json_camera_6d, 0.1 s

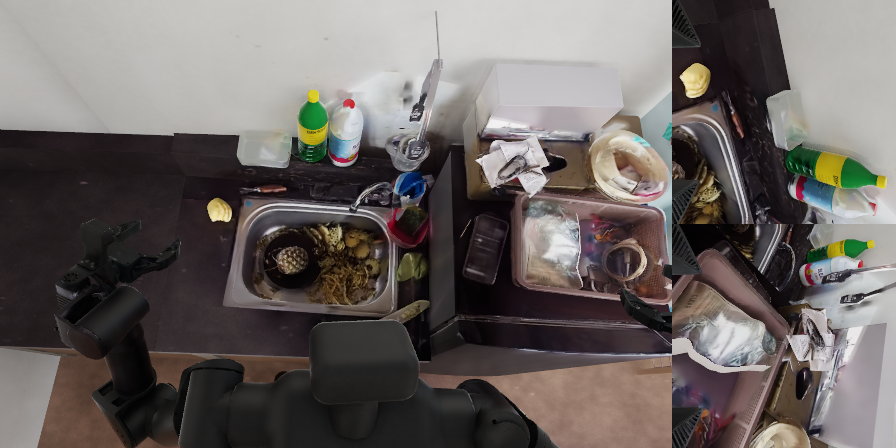R 585 103 845, -37 -45 81, 90 -40 19, 103. L -401 14 1009, 35 -48 80, 91 37 -18, 103. Camera 1329, 1 -37 -93
{"right": {"position": [0.585, 0.103, 0.845], "rotation": [-0.232, -0.800, -0.553, 0.898, -0.395, 0.195], "gripper": 0.103}, "left": {"position": [-0.401, 0.014, 1.009], "rotation": [0.215, -0.793, -0.570, 0.911, 0.374, -0.176], "gripper": 0.103}}

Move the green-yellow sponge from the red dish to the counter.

{"right": {"position": [0.583, 0.100, 0.847], "rotation": [-0.232, -0.800, -0.553, 0.898, -0.395, 0.195], "gripper": 0.103}, "left": {"position": [-0.401, 0.014, 1.009], "rotation": [0.215, -0.793, -0.570, 0.911, 0.374, -0.176], "gripper": 0.103}}
